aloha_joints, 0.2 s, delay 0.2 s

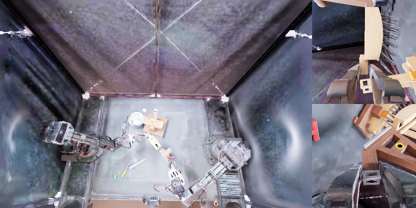R joints 41 14 3 -48 98 14, -101 -103 202, 77 21 -60, 48 42 77, 22. L joints -3 -7 57 -33 -53 -61, 54 45 216, 36 -93 -5, 11 9 -99, 15. Camera -165 3 1142, 42 -1 -91, 1 -100 1
[-0.060, -0.114, 0.998, -0.577, -0.921, -1.066, 0.23, 0.711, 0.251, 0.049, -0.838, 1.709, 0.238, 0.34]

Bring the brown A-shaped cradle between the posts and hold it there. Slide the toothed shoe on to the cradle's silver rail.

[-0.056, -0.116, 0.999, -0.577, -0.921, -1.065, 0.00, 0.712, 0.292, -0.003, -0.873, 1.748, 0.264, 0.15]
